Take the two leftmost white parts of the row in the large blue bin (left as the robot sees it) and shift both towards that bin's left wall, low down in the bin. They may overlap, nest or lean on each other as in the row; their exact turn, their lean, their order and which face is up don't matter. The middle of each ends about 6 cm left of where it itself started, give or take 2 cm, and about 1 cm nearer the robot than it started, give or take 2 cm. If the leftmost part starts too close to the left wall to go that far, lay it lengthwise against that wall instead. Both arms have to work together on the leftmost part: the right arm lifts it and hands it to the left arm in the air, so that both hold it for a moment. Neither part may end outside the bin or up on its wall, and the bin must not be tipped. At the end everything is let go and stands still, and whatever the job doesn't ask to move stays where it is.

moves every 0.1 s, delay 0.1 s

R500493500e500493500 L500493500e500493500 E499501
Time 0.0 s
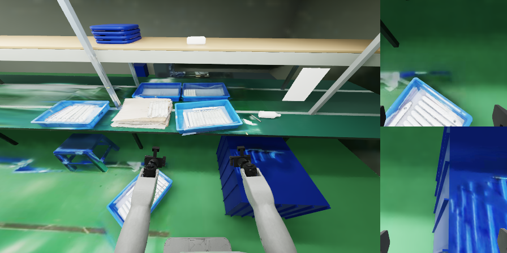C545 R588687357509562578599487499089e578654207 L442687357490562578599516500089e451654206 E500544

R501487499e501486499 L498486500e500486500
R502481499e501480499 L498481500e500480499
R502479499e501478500 L499479500e500478500
R502478500e501478500 L498478500e500478499
R501478500e501478500 L498478499e500478499
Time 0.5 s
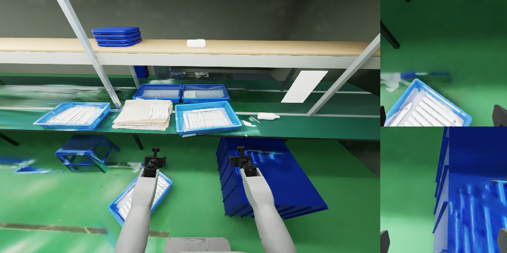C545 R586686360509562578599487499089e577654209 L440686359489562578599516500089e450654208 E500544

R502478500e501477500 L499478499e500478499
R502478499e501477499 L499478500e500477500
R502478499e501477499 L498478500e500477500
R502478499e501477499 L498478500e500477500
R502478500e501478500 L499478500e500478500
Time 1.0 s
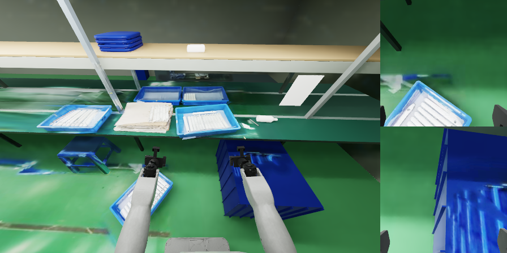C545 R587686363509562578599487499089e577654212 L441686362490562578599516500089e450654211 E500544

R502478500e501478500 L499478500e500478500
R501478500e501478500 L499478500e500478500
R501478499e501477499 L499478500e500477500
R501478499e501477499 L499478500e500477499
R501478500e501477500 L499478499e500477499
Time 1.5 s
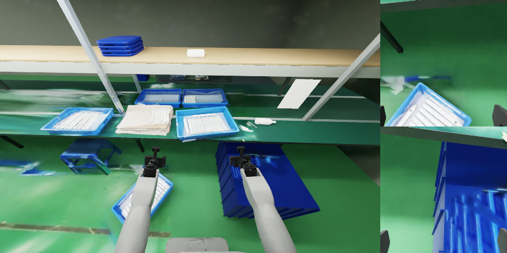C545 R587686360510562578599487498089e576654209 L441686360490562578599516499089e449654209 E500544

R501478500e500478500 L499478499e500478499
R501478500e500478500 L499478500e500478500
R501478500e501478500 L499478500e500478500
R501478499e501477499 L499477500e500477500
R501478499e501477499 L499477500e500477500
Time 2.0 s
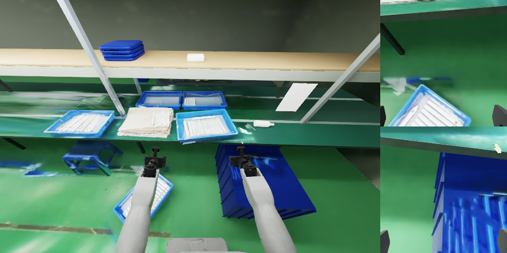C544 R588683362509562578599487499089e579651211 L442683360489562578599516501089e452651209 E500544

R501478500e501477500 L499478500e500477500
R501478500e501478500 L499478500e500478500
R501477500e500478500 L499478500e500478500
R500478500e500478500 L499478500e500478500
R501478500e501477500 L499478500e500477500
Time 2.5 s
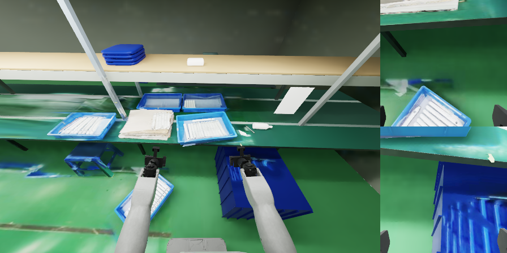C545 R587685360509562578599487500089e579653209 L441685358489562578599516501089e452653207 E500544

R501478500e501477500 L499478500e500477500
R501478499e501477499 L499477500e500477500
R501478499e500478499 L499478500e500478500
R501478499e501478500 L499478500e500478500
R501478500e501478500 L500478500e500478500
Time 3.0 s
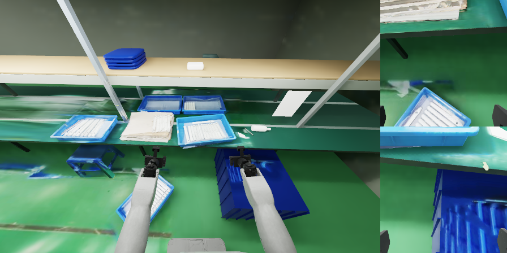C545 R588685359509562578599487500089e579652208 L442684357489562578599516501089e453652206 E500544

R501478500e501477500 L499477499e500477499
R501477500e500477500 L500477500e500477500
R501477500e500477500 L500478500e500477500
R501478500e501478500 L500478500e500478500
R501483500e501483500 L499483500e500483500
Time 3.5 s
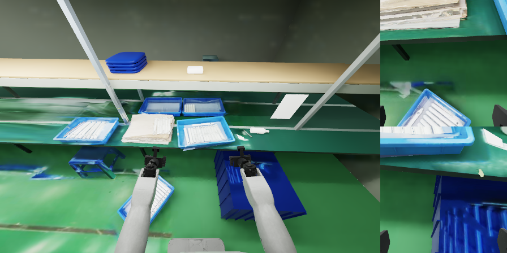C544 R587682362510562578599487498089e576651212 L440682363490562578599516500089e449651212 E500544

R501490500e501490500 L499490500e500490500
R501496499e501495499 L500495500e500495500
Re500496499 Le500496500
Re500496500 Le500497500
Re501497500 Le500497500
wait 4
B505500500
B510500500
B515500500
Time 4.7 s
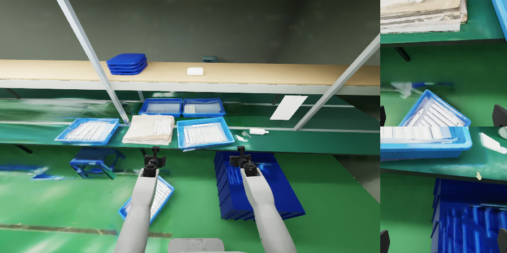C544 R586686363509562578599487499089e576655213 L439686363490562578599516500089e449654213 E500544

B519500500
B520500500
B520500500
B520500500
B520500500
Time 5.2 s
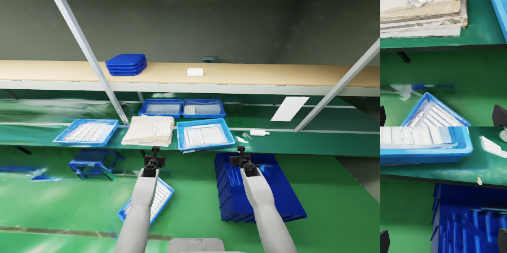C545 R588685362509562578599487499089e579653211 L442684361489562578599516501089e452653210 E500544

B520500500
B520500500
B520500500
B520500500
B520500500
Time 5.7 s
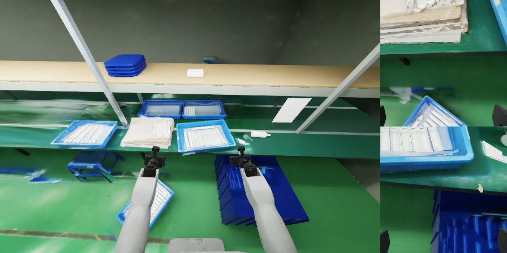C544 R584686369508562578599487500089e575654218 L437685367489562578599516502089e449654216 E500544

B520500500
B520500500
B520500500
B520500500
B520500500
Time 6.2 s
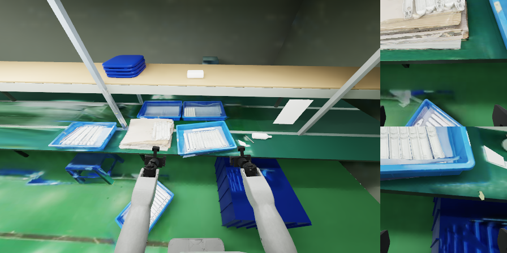C544 R585685365508562578599487500089e578653214 L439685362488562578599516502089e451653211 E500544

B520500500
B520500500
B520500500
B520500500
B520500500
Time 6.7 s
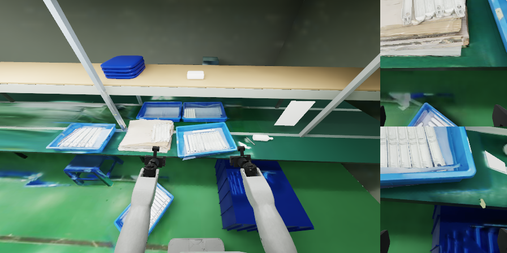C544 R587686360509562578599487499089e577655209 L441686359489562578599516500089e451654208 E500544

B520500500
B520500500
B520500500
B520500500
B520500500
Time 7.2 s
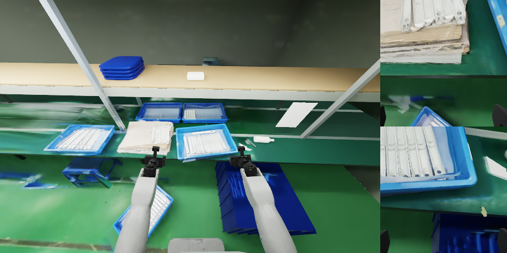C544 R586689362510562578599487498089e576657211 L440689362490562578599516500089e449657211 E500544

B520500500
B520500500
B520500500
B520500500
B520500500
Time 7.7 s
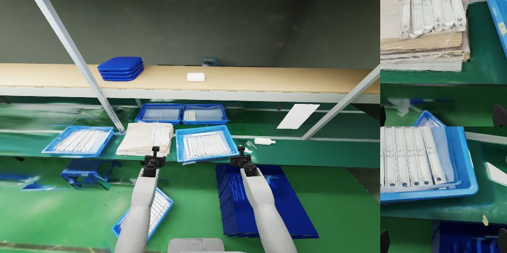C545 R589685365507562578599487501089e583653214 L443685361488562578599516503089e456653210 E500544

B520500500
B520500500
B520500500
B520500500
B520499500
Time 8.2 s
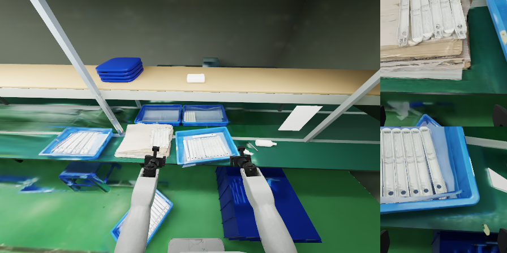C544 R587686362509562578599487500089e578654211 L441686360489562578599516501089e452654209 E500544

B520499500
B520500500
B520500500
B520499500
B520499500
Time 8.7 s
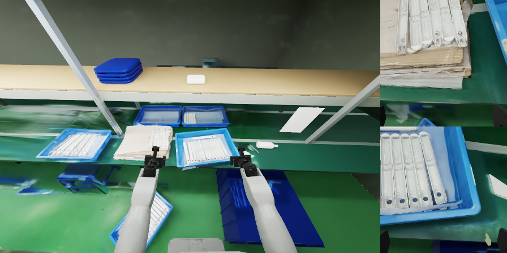C544 R585683371507562578599487502089e579651220 L439682366487562578599516503089e453651216 E500544

B520499500
B520499500
B520499500
B520499500
B520499500
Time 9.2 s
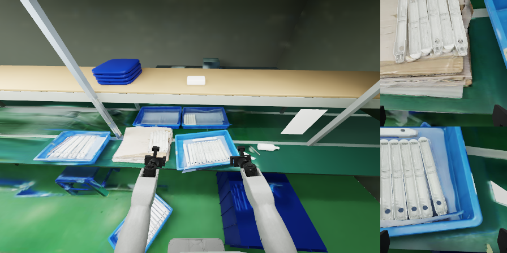C544 R587685362510562578599487498089e576653212 L440685363490562578599516500089e449653212 E500544

B520499500
B520499500
B520499500
B520499500
B520499500
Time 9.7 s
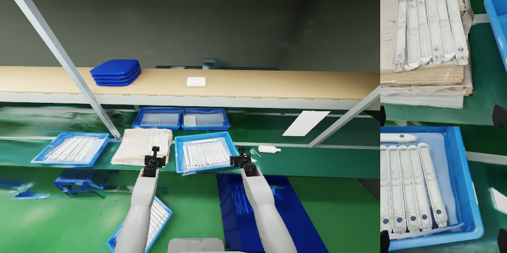C545 R585689360508562578599487500089e577657209 L438689358488562578599516502089e450657207 E500544

B520499500
B520499500
B520499500
B520499500
B520499500
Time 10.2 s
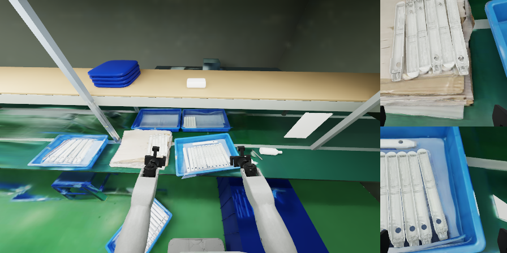C544 R588687365509562578599487499089e578655215 L442686365489562578599516501089e452655214 E500544

B520499500
B520499500
B520499500
B520499500
B520499500
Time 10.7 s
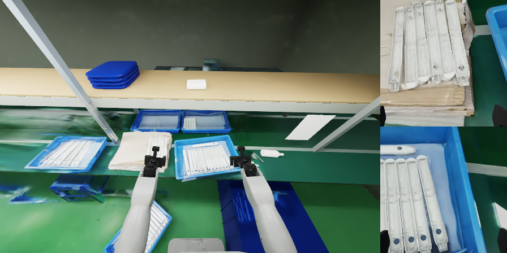C545 R589686363509562578599487500089e581654212 L443686361489562578599516501089e454654210 E500544

B520499500
B520499500
B520499500
B520499500
B520499500
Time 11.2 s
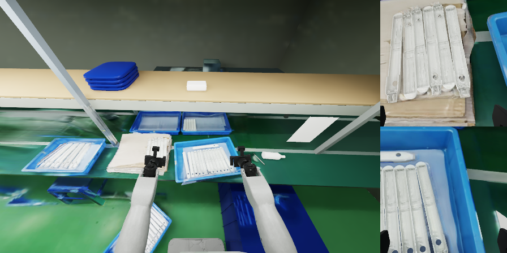C545 R585688361510562578599487498089e575656210 L439687361490562578599516500089e448656210 E500544

B520499500
B520499500
B520499500
B520499500
B520499500
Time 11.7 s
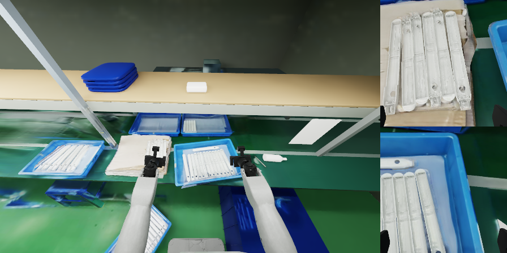C545 R588687363509562578599487499089e579656212 L441687362489562578599516501089e452656211 E500544

B520499500
B520499500
B520499500
B520499500
B520499500
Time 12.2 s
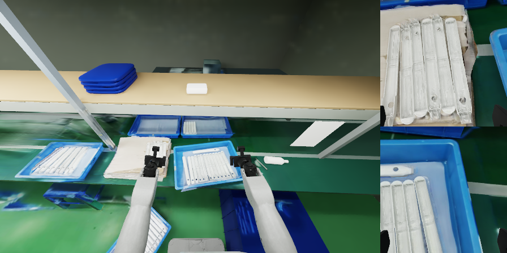C544 R587686364508562578599487500089e578655213 L440686363489562578599516501089e452655211 E500544

B515499500
B510499500
B505499500
hold
hold
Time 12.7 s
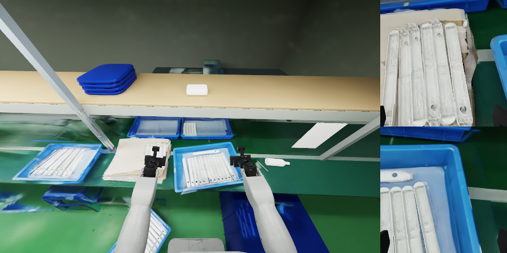C544 R589687363509562578599487499089e580655212 L443687362489562578599516501089e454655211 E500544

hold
R486505498498499500460 L502501500499499498467
R473511496497498501460 L505502501498498497467
R464515495496498502460 L506503501497498496480
R463517494495498502460 L508502502497499496500
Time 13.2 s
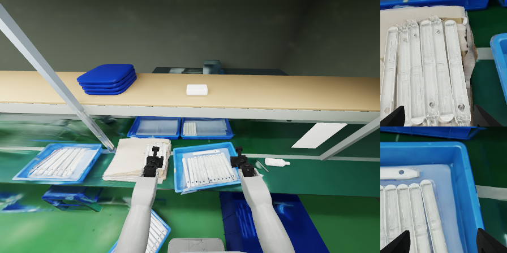C544 R579691362506565576599489502031e577656212 L444688362490564576599513503054e456655212 E500544

R466517493495498501467 L507503502497499496500
R468515494496498500483 L506504501497498496500
R467515494496498500500 L507504501497498496500
R465516494495498501505 L508503502497498496500
R466516494495498501505 L507503502497498496500
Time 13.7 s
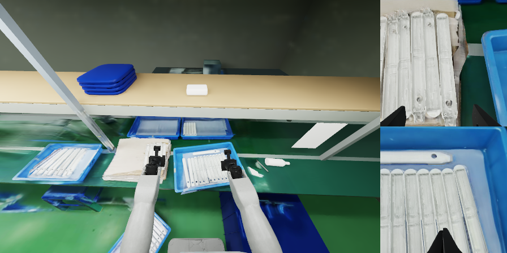C544 R563699358502571571599490507000e570656212 L448690362492569572600506505055e460656214 E500544

R467515494495498501505 L506503502497498496500
R467514495496498501505 L507503502497498496500
R467514496496498501505e492499504 L507503501497498496500
R465514495496498501505e494499505 L507503502498498496500
R465514495496498501505 L507503501497498496500e501499505
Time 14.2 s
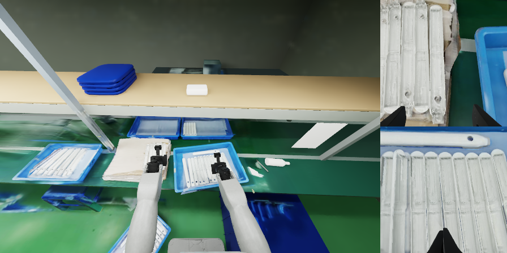C544 R547706355498575566599493511000e564655213 L450691363494572570600501508055e464656217 E500544

R470514495496498501505 L506504501497498496500e499499505
R467515495495498501505 L506503502497499497500
R464514495495498501505 L504503502497498497500
R463513495496498501505e493498509 L506503502497498496500
R464513495496497501505e496498509 L511504502497498496500
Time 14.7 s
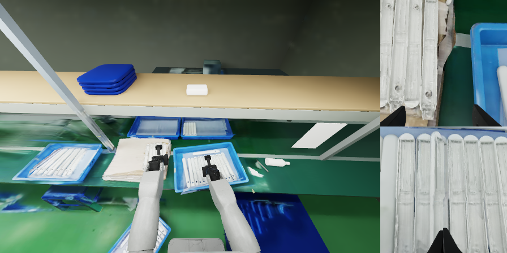C544 R531713352495580560599495514000e558655215 L453693363497575566599495511055e465655219 E500544

R468515496496497501505 L511505502497498496500e501499505
R474515497496499500505 L510505502497498496500e497499505
R467514496496498501505 L507504501497499496500
R476506498497498501505e503499510 Le503499504
R476507498497498501505e505499512 L503501501498499498500
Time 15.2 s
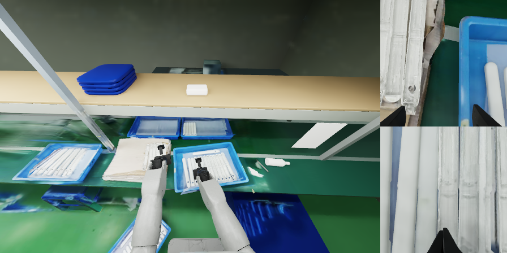C544 R515720349491584554598499519000e554654219 L456695363499578562598489515055e467655221 E500544

R480510499497498500505 L508503501498499497500
R479515498497499499505 L508503502497498496500
R480508497498499500505e500498510 L504501501498499497500e500499504
R477506497498499501505e503498511 L502500501498500498500
R484506500499499500505 L498501501498499499500e486499503
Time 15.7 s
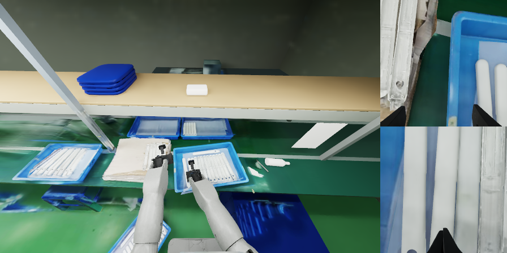C544 R503724346487586549597502523000e553654223 L460696363503580559597484517055e467655223 E500544

R493508502499500499505 L500501501499499499500
R489508499499500500505 L499501501499498499500
R488507499500500500505e504498509 L504501501498499497500
R488505499500500500505e508499510 L505501501498499497500e487499504
R494504501500499500505 L501500502
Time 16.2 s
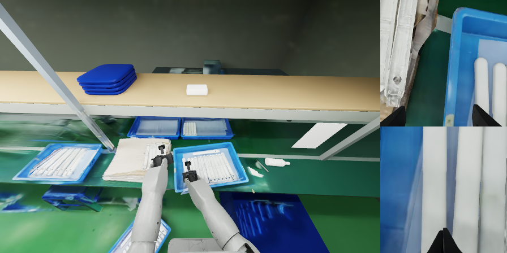C544 R497729345487587548597502523000e553653227 L463697363506582557596480519055e464655224 E500544

R502505503500501499505 L494500502499499500500
R499505501500500499505 L500501501
R495505499500500499505e506499508 L501501501499499498500e487498503
R494503500500500500505e508499509 L502501501e484498503
R497500502501499500505 L499500501
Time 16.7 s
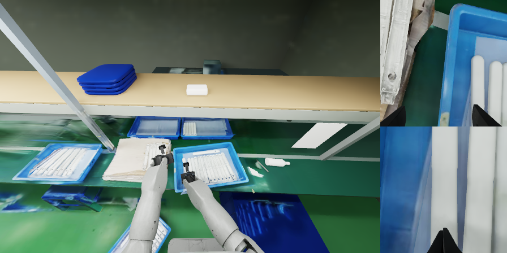C544 R495731345488587548597501523000e555653229 L465698363508583556595478520055e460655225 E500544

R504500504501501499505 L492499502
R504500502500501499505 L497499501
R501500500500500500505 L498499501
R500499500500500500505
R500499500500500500505
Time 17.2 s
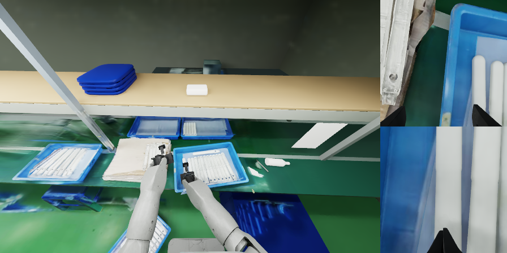C544 R496731346489587549598500522000e556653231 L462698364506583556596479521055e458655225 E500544

R499499500500500500505
R500499500500500500505
R500499500500500500505
R501504503500500500505
R502509506500501500505
R504512508500501500505
R503511509500501500505e504496516
R502509506500501500505e507497514
R502507503500500500505
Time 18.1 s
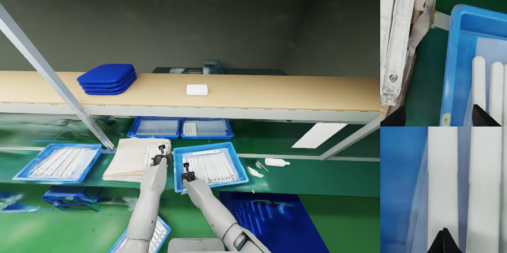C544 R496737348489587549598501521000e556652234 L462698364506583556596479521055e458655225 E500544

R504507500500500499505
R503509498500500499505
R497506496500500500505
R491504493500500500505
R487504491499500500505e499498503
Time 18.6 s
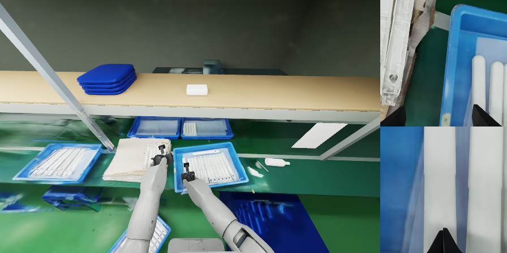C544 R496738349490586550598500519000e556652237 L462698364506583556596479521055e458655225 E500544

R484503491499500500505e499498504
R489503493498499500505
R501494499499500500505
R504484502499500500505
R504487502500500500505
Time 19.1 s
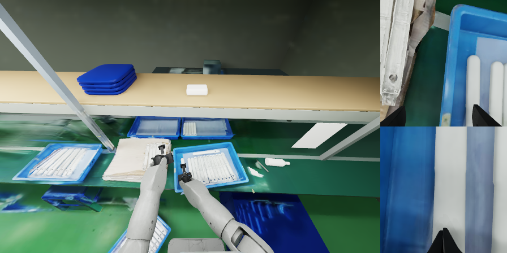C544 R492735348489586549598500521000e556652238 L462698364506583556596479521055e458655225 E500544

R503495501500500500505
R501501498499500500505
R502501498499500500505
R501501498500500500505
R501501498500500500505
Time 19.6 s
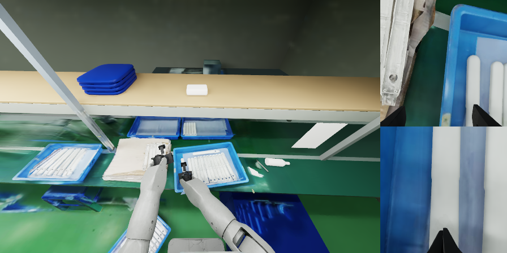C544 R493734348489586549598500521000e557652237 L462698364506583556596479521055e458655225 E500544

R501500499500500500505
R500499499500500500505
R500499500500500500505
R500499500500500500505
R500499500500500500540
R500499500500500500540
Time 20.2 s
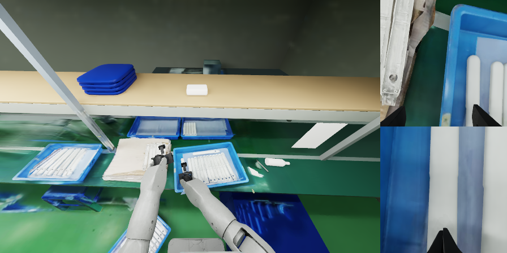C544 R493735348490586549598500521014e557652237 L462698364506583556596479521055e458655225 E500544

R500499500500500500534
R500499500500500500514
R500499500500500500505
hold
hold
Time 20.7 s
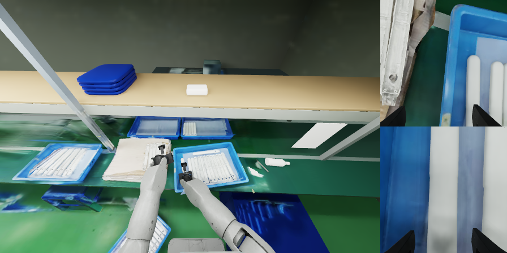C544 R493735348490586549598500521047e557652237 L462698364506583556596479521055e458655225 E500544

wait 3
R499501500500501500500
R498503500500503500500
R498507500
R497507500
R498507501e503497509
R499506501e505497509
R501504504
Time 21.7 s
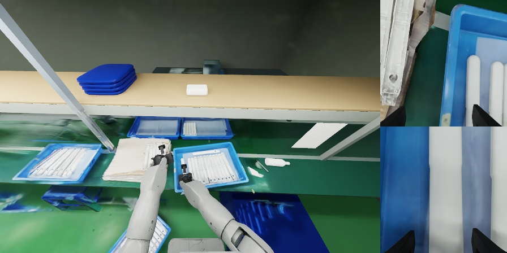C544 R491740346490587549598501519047e556651238 L462698364506583556596479521055e458655225 E500544

R503504505
R502504504
R500501502
R499498502
R499497502
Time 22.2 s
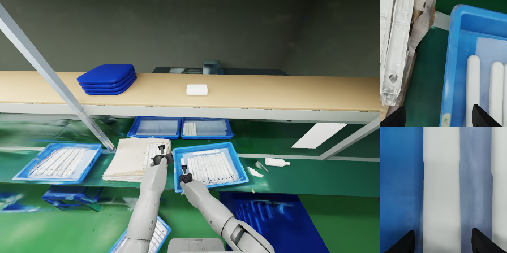C544 R493742346491587549598500518047e556651240 L462698364506583556596479521055e458655225 E500544

R499497502
R499497502
R499498502
R499498502
R499498501
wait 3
R500499500500500500494
R500499500500500500494
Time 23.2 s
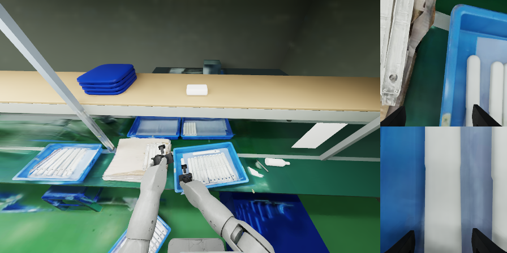C544 R493742347491587549598500518045e556651240 L462698364506583556596479521055e458655225 E500544

R500500500500500500488
R500499500500500500488
R499499500500500500488
R500499500500500500488
R500499500500500500488
